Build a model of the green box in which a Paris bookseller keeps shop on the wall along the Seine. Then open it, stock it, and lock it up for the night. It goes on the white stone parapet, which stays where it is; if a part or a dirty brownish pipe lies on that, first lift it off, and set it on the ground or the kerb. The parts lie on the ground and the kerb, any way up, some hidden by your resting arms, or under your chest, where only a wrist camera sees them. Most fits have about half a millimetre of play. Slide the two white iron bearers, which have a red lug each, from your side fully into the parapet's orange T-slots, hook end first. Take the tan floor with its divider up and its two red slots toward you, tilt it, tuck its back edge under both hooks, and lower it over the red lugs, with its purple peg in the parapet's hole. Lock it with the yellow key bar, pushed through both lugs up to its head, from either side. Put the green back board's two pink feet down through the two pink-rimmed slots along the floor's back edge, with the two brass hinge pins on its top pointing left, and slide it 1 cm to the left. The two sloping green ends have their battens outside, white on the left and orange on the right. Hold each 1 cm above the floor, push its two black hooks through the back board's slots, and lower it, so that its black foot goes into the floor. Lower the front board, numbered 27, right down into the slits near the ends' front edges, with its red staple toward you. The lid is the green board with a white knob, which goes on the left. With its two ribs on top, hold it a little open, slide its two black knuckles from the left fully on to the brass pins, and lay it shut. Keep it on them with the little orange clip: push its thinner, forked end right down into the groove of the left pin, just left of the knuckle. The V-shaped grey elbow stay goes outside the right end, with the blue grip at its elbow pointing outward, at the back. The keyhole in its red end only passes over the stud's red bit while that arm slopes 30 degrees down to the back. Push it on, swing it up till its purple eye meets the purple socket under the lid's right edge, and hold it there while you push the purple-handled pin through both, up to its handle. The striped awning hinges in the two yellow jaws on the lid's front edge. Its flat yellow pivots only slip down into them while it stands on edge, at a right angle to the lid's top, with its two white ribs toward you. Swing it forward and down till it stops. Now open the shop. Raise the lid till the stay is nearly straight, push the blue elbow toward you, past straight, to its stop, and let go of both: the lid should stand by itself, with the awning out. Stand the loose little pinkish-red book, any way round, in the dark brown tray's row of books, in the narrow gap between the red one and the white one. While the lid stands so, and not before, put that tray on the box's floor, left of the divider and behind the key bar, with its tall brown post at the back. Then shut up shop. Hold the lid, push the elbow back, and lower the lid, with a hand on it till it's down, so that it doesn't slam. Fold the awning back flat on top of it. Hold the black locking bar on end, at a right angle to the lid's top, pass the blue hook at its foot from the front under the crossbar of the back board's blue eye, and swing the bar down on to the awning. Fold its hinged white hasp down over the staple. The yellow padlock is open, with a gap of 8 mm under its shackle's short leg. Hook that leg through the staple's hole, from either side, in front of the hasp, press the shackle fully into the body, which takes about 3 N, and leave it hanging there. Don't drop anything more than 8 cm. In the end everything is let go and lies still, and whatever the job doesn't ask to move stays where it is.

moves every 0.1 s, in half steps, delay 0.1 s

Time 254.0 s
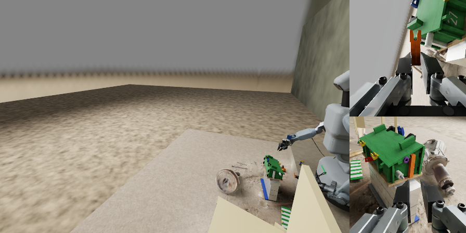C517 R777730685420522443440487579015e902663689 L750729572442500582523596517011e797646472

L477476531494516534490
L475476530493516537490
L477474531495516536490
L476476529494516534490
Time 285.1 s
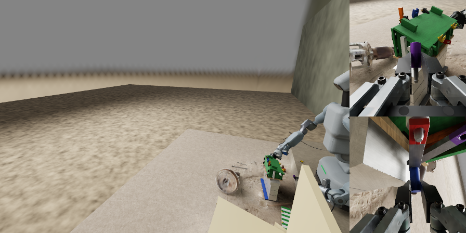C517 R742759671417535457455412515013e864663703 L743726564469515594595507530013e826652474

hold
R500500496
R499500494
R499500494
R500500496
R500500496
R500500496
R500500496
R500500496
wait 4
R497496499498502510490
R496494502496506520490
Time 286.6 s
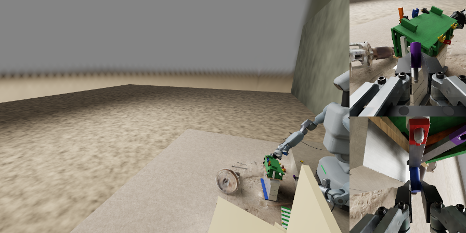C517 R742758671416534458457411515013e864664702 L743726564469515594595507530013e826652474

R497494504498506523490
R497492504500504522490
R496492506502502521490
R496490506506500522490
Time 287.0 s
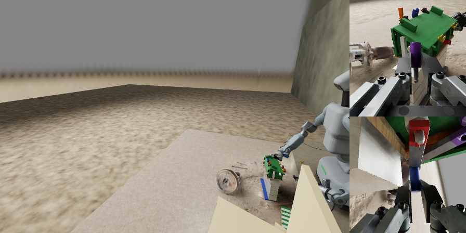C517 R741756671410519460472405517013e862668698 L743726564469515594595507530013e826652474

R498490505508500521490
R498490505508500521490
R498490505508500521490
R498490505511500522490
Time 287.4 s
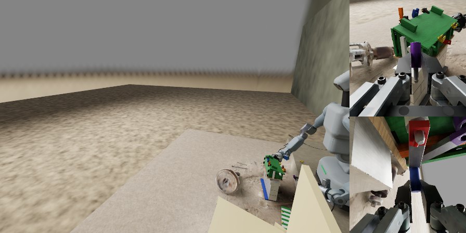C517 R740753671408506460488401512013e858672693 L743726564469515594595507530013e826652474

R498492505516500514490
R499496507517500507490
R500496504511498504490
R502498504
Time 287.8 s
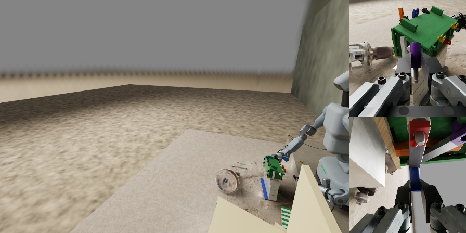C517 R740751671408501460497400503013e856673691 L743726564469515594595507530013e826652474

R502500504
R502500504
R500500504
R500500504
R500500504
R500500504
R502500504
R502502504
R502502504
R502500504
R502500504
R502502504
hold
R500500504
R500500504
R502502504
R502502504
R500502504
R500500504
R502500504
R502500504
R502502504
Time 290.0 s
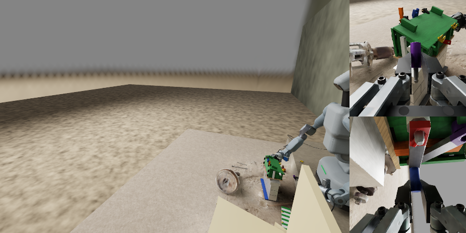C517 R740751671408501460498400502013e855673691 L743726564469515594595507530013e826652474

R502502504
R502502504 L506502530493502508490
R502502504 L511502559486504513490
R502500504 L514494575486504513490
R502500504 L508492549491504509490e536524525
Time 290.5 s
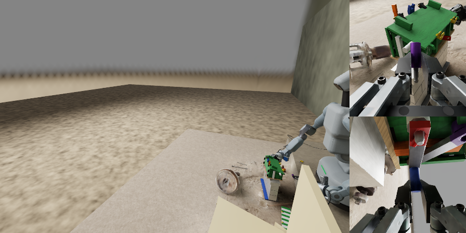C517 R740751671408501460498400502013e855673691 L744728571470520593595515528013e828653475

L510490548493504508490e539526530
L507494559488500512490
L512488574489502514490
L511490550495504507490
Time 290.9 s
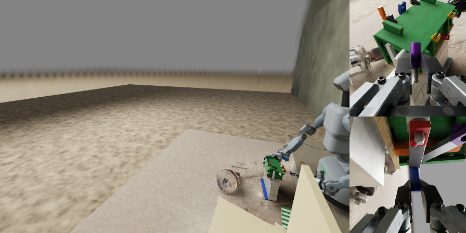C517 R740751671408501460498400502013e856673691 L747728584470527591594526523013e835658480

L513492549493504508490
L514498560487502511490
L522488578490504512490
L514490551495502507490
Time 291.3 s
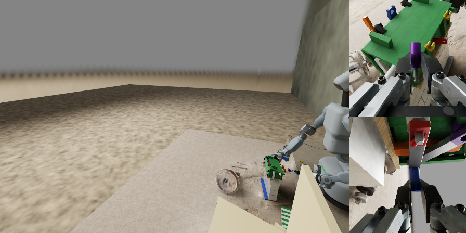C517 R740751671408501460498400502013e856673692 L750728593470532590592533520013e838660483

L511490550495502507490
L515498562489502510490
L521490579489504510490
L514490551494504505490
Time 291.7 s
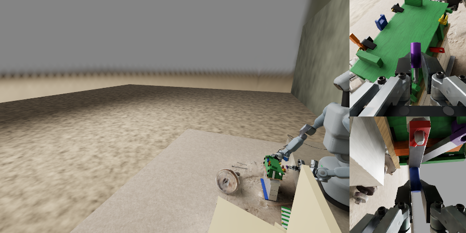C517 R740751671408501460498400502013e856673692 L753728605469537588590540515013e840664487

L511490550495504507490
L514500560489502510490
L521492579490504512490
L513492554495502507490
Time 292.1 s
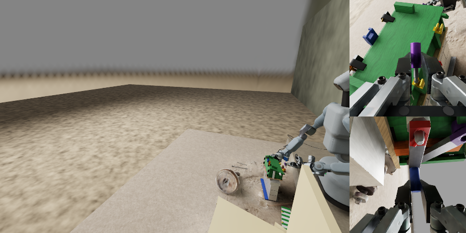C517 R740751671408501460498400502013e856673692 L755727616468541585588547510013e840668492

L512492552495502507490
L514502560489504510490
L518494578489504510490
L509494551494502505490
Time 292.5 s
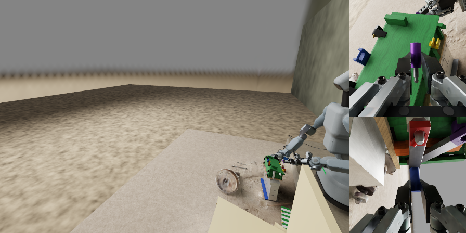C517 R740751671408501460498400502013e856673692 L758728627467545583584553505013e839673498

L513496554495504507490
L509508560487504511490
L518504578489504510490e461532539
L511502550492502506490e462520518
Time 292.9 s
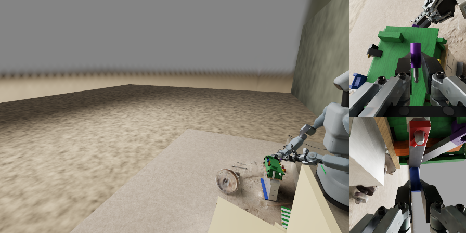C517 R740751671408501460498400502013e856673692 L759727639465549580581559500013e836678506

L511506550490504507490
L507514559486504511490
L511510577487506511490
L508510549492504506490e451518528
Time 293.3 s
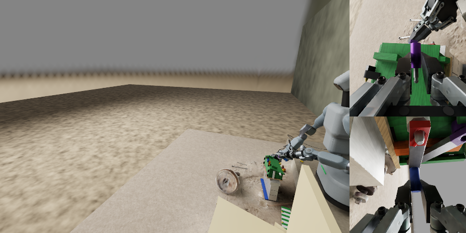C517 R740751671408501460498400502013e856673692 L760728651462553576576564493013e830683513

L503514547490504507490e443516530
L499526556484504512490
L501522571484506512490
L503518547488504508490
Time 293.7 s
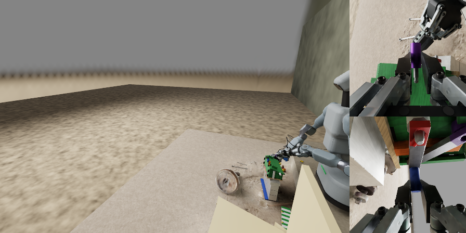C517 R740751671408501460498400502013e856673692 L761732664460557572570569484013e821687523

L492520535492502506490
L490528529492502506490
L488526526492502506490e468506529
L492522520493502504490e468504522
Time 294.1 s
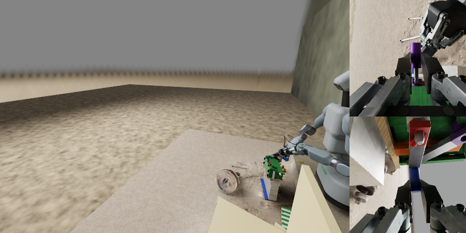C517 R740751671408501460498400502013e856673692 L759735669458558570567572481013e817689531

L494516514495502503490
L493516508
L492516502
L489516501
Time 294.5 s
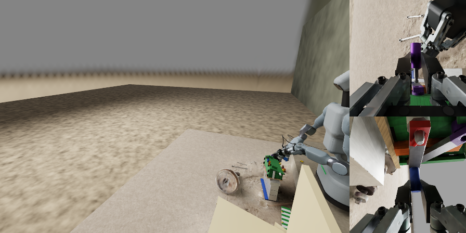C517 R740751671408501460498400502013e856673692 L757737672458559569566572478012e813689534

L487514502
L487514502
L489512501
L495510498e486500498
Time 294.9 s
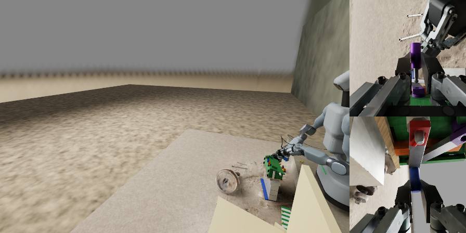C517 R740751671408501460498400502013e856673692 L755740673458559569566572478012e812689535

L497504499e488500497
L499504498
L501504497
L501506497
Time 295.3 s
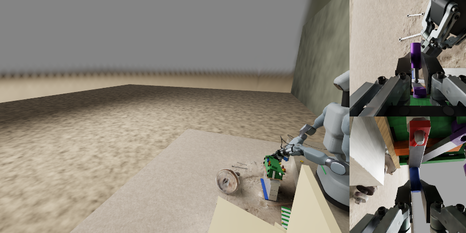C517 R740751671408501460498400502013e856673692 L755740673458559569566572478012e811689535

L501506497
L501506497
L501506497
L501506497
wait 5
L501500497
L504500494
L503498492498498501490
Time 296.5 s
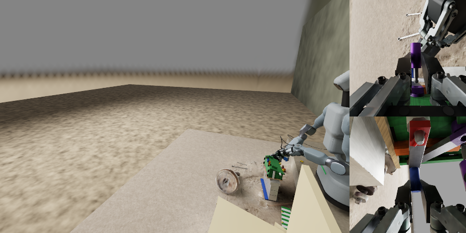C517 R740751671408501460498400502013e856673692 L755741672458560568566572478012e811689535

L502496495
L500496496
L499498494
L499498494
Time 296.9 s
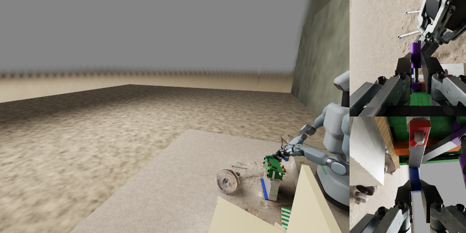C517 R740751671408501460498400502013e856673692 L755741671457560567566572478012e811689534

L496496493
L496498493
L496498491
L496498491
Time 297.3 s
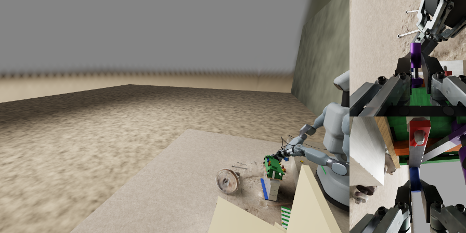C517 R740751671408501460498400502013e856673692 L755741670457560567566572477012e811689532

L493498490
L493500490
L495500489
L494502487
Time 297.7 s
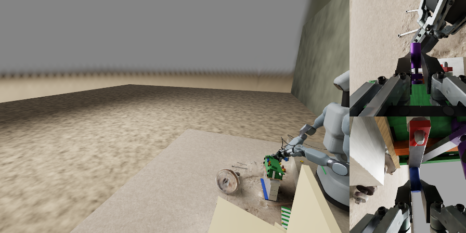C517 R740751671408501460498400502013e856673692 L754740668457560568566572478012e811689531

L494502487
L492502488
L492502488
L493502490
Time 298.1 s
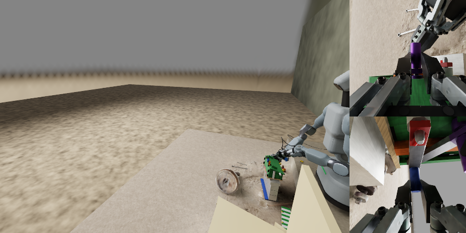C517 R740751671408501460498400502013e856673692 L754740667457560568566572478012e811689530

L494502492
L495502494
L495502494
L495502494
L495502494
L495502494
L495502494
R500500500500500500514 L498502496500500500514
R500500500500500500512 L499502498500500500513
R500500500500500500510 L500500500500500500510
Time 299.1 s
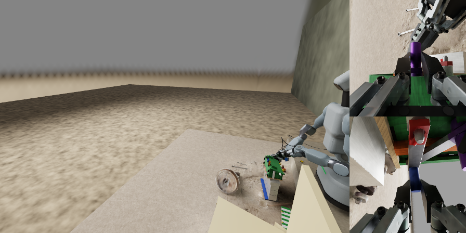C517 R740751671408501460498400502017e856673692 L753740666457560568565572478017e811688529

hold
hold
hold
R516500506 L509492487
R530500512 L514482478
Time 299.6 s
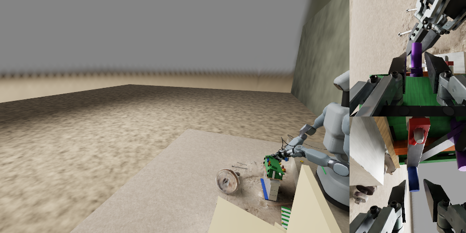C517 R740751672408501460498400502023e856673692 L754740666458560568566572478023e811688529

R535502512 L513478476
R519502502 L510484488
R514500497 L508484494
R515500499 L509484491
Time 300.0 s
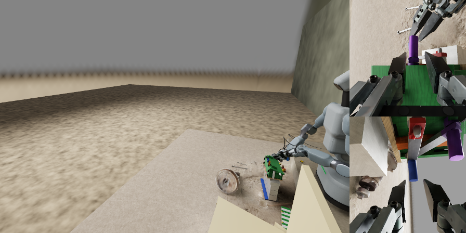C517 R745751675408501460498400502023e859671693 L755738662457560568566572478023e812688525

R519502502 L509484491
R516502501 L510484493e520500495
R516502501 L508484494e522500496
R516502501 L509484496
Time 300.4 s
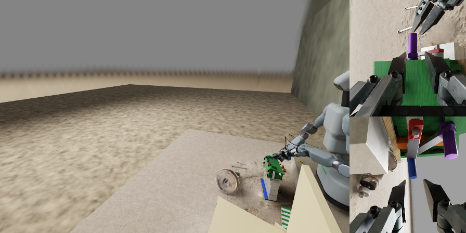C517 R748750676408501460498400502023e861671694 L757736659457560567566572477023e814687523

R515502499 L505484497
R509500496 L504488498
R504500494 L500492500
R502502495 L501494502
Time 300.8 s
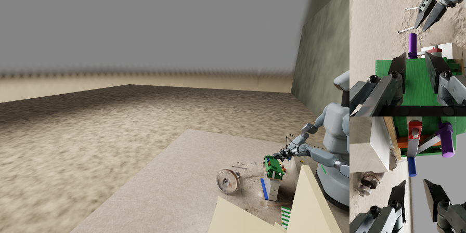C517 R750750676408501460498400502023e862670695 L758734658458560568566572477023e816687522

R502502495 L499494503
R503502496 L499494503
R502502495 L499494503
R502502495 L499494503
R502502495 L499494503
R502502495
R502502495
R501502497
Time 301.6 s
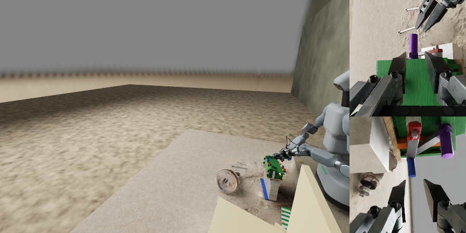C517 R750750676408501460498400502023e862670695 L758734659458560568566572478023e816687521

hold
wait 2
R516476501500500500540 L515496477497500499540
R533450504500500500540 L528492453496500497540
R538434506498500501540 L538494441496500497540
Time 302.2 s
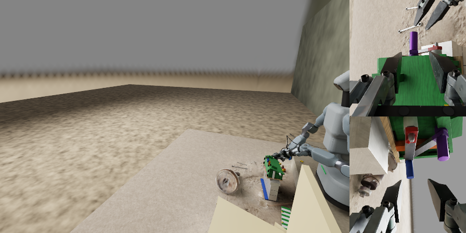C517 R752748677408502460497400501044e865668697 L759733656458560567566572477044e817686519

R521452497498500501526 L526496463498500496532e540488472
R514454491489500496515 L509498455493500495520e534490479
R515448495482500491506 L500498436487498491510
R518442500481500489500 L496498424485498492500
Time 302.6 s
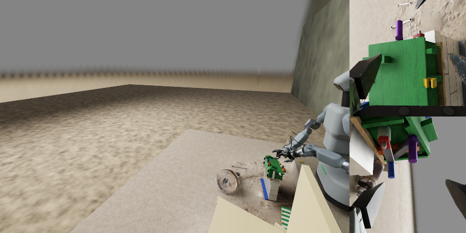C517 R758739677408503460494400506078e875660705 L764733645460565564568568473084e822683512

R509460496488498493500 L497496457493498495500
R506464490488498493500 L494500456493498495500e530492488
R507460496481500489500 L493504439489500492500e534488483
R508450498479500488500 L486504427489498492500
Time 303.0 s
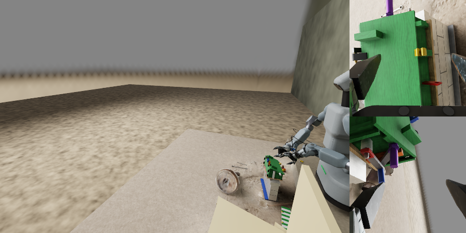C517 R760731677409506459486402516079e881652709 L763733634463572559571563468086e823681507

R503468496488500493500 L488502452493498495500
R502468495488500493500 L489504454493498495500
R503466496482500486500 L487508442492498493500e515486481
R503456496480500487500 L478510428490498494500e517484476
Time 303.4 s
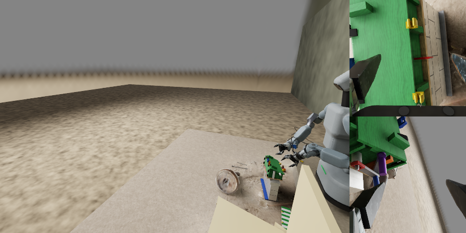C517 R762725677409509459478407528079e885646712 L760733623466577554574557465086e824678502

R498466496488500495500 L487506455494498496500
R498472496488498493500 L484506454494500496500
R499470498483500488500 L487512442492500493500
R498464501480500487500 L476514427488498495500e499482471
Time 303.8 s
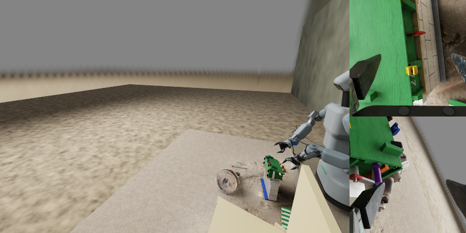C517 R763720676410512458470413538079e887641715 L757735612469581550576552462086e825675498

R497474495488498493500 L487508455494500496500e506490486
R497478499488500495500 L485510456496500495500
R500476500483500488500 L483516442492500493500
R502474499480500487500 L473520426488498495500
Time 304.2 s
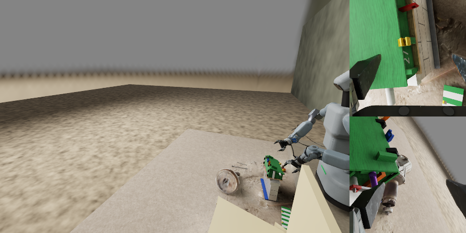C517 R763716676411514456464420548079e889636716 L754737601472584546578548459086e824672493

R499480498488500493500 L484514454494498496500
R501488497488498493500 L486518453494498496500
R503490501483498488500 L484522441492500493500
R503488505482500486500 L476526427488498493500
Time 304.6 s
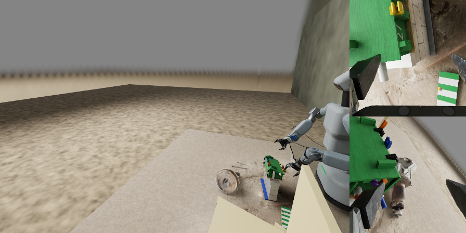C517 R764713676413516454457430557079e890633717 L750739591474587542579544457086e822669489

R501490502489500492500 L482518453492498497500
R503496501488500493500 L485520456494498496500
R506500504481500489500 L484526443492500493500
R507502510481500485500 L472530429489498492500e475480476
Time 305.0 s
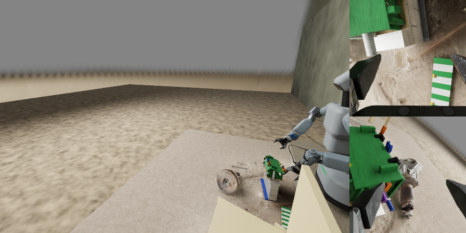C517 R765712676414518452452440564079e890631718 L746743581477590537581539455086e820666486

R503502510491500491500 L482520453494498496500
R506506508489500492500 L481522456494498496500
R512514510483500488500 L483530446492500493500
R513520514482500486500 L471536432488498495500
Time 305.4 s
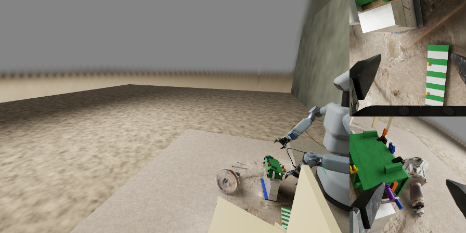C517 R766713678416520450447452570079e889630718 L742747571480593532582533454086e817664483

R507512510489500492500 L481524456494498496500
R512520512489500492500e509518491 L484526459495498494500
R517528516483500488500e523538478 L479534448492498493500
R523538524480502485500 L473542435488498495500
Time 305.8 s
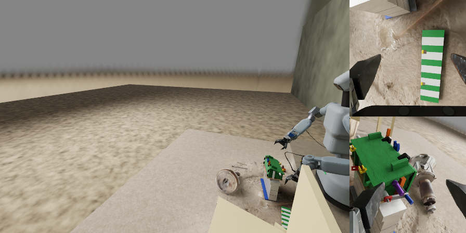C517 R769717679418521447443465574079e890632717 L738753561483595527583528452086e813662482

R512522521489504492500 L484528459493498495500
R518530523489502492500 L486530462493498495500
R525542524483500488500 L481540456492500493500
R531558532481504485500 L478550442489500492500
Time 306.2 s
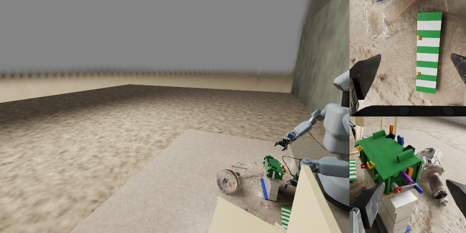C517 R774724682420521444440479577079e893639713 L733759552486597522584523451086e810662482

R519536524488504490500 L486534462493498495500
R506514513 L488538466493498495500
R500502504e511514486 L485550460490500494500
Re514518484 L481560452489498492500
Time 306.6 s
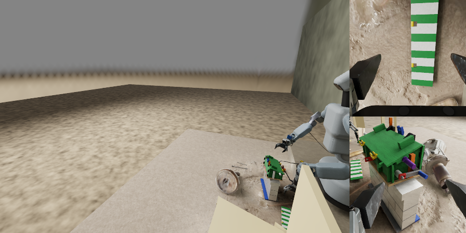C517 R777730685421522444440487579079e893644711 L729766544490598516585517450086e805664484

R498498505 L490538469495498494500
R498498505 L490542471493498495500
L488556470490500494500
Re513514485 L487564469490498494500
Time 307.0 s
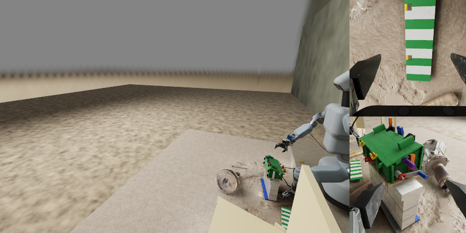C517 R777730685420522444441487579079e895646709 L726775538493599511586511450086e800666487

Re515518481 L491544478493498495500e473508518
R497498504 L496538482496498495500e476506514
R499498503 L495538485496500495500
L497538486494500496500
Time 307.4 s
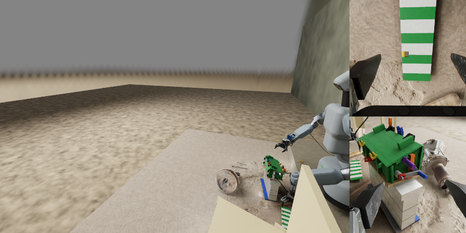C517 R777730685420522444441487579079e896649706 L723785533496600506586506450086e795669492

Re510516484 L498530492496498495500
Re513520480 L499524494
R496496502 L501520493496500497500
R497496504 L503520492
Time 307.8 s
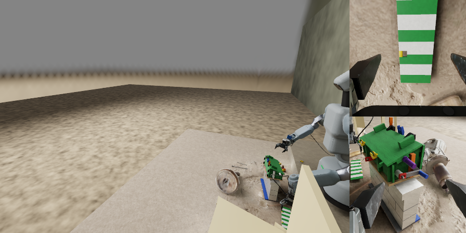C517 R777730685420522444441488579079e898650704 L722789532498600504586504450086e792670495

L503518496
Re509516482 L501518493496498497500
Re512520479 L500518496
R496498502 L501512497
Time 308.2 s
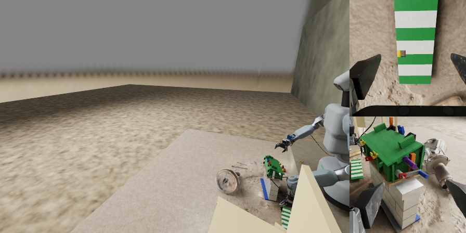C517 R777730685421522443440488579079e898652703 L721792532499600502586502450086e791671497

L503506496
L504504498
L504504498
L504504498
L504502498
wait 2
L503528501
L503550501
